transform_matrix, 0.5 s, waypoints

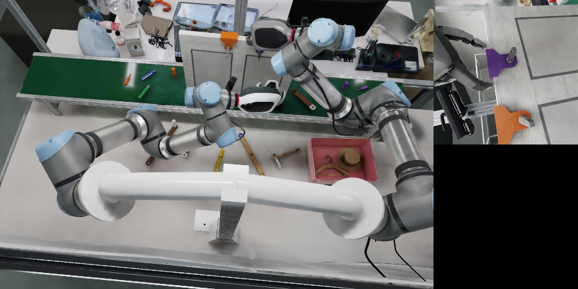R 706 -97 649, 50 -2 -87, 4 100 0, 89, tips -30 78 209, -26 182 208, -24 122 123, -46 121 109, -64 115 91. L 538 -152 541, 72 -26 -65, -29 -95 5, 89, tips 36 78 204, 29 183 204, 26 121 119, 47 120 105, 66 113 87. Camera -203 24 1623, 40 3 -92, 8 -100 0
right matrix: -0.866 0.044 0.499 0.706 0.040 0.999 -0.018 -0.097 -0.499 0.005 -0.867 0.649; gripper: 0.089; thumb: -0.030 0.078 0.209; index: -0.026 0.182 0.208; middle: -0.024 0.122 0.123; ring: -0.046 0.121 0.109; little: -0.064 0.115 0.091
left matrix: 0.630 -0.294 0.719 0.538 -0.154 -0.954 -0.256 -0.152 0.762 0.050 -0.646 0.541; gripper: 0.089; thumb: 0.036 0.078 0.204; index: 0.029 0.183 0.204; middle: 0.026 0.121 0.119; ring: 0.047 0.120 0.105; little: 0.066 0.113 0.087

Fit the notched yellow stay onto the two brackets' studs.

right matrix: -0.863 0.044 0.504 0.689 0.041 0.999 -0.016 -0.096 -0.504 0.007 -0.864 0.684; gripper: 0.096; thumb: -0.030 0.079 0.209
left matrix: 0.629 -0.295 0.719 0.538 -0.155 -0.954 -0.256 -0.152 0.762 0.049 -0.646 0.541; gripper: 0.096; index: 0.030 0.182 0.204
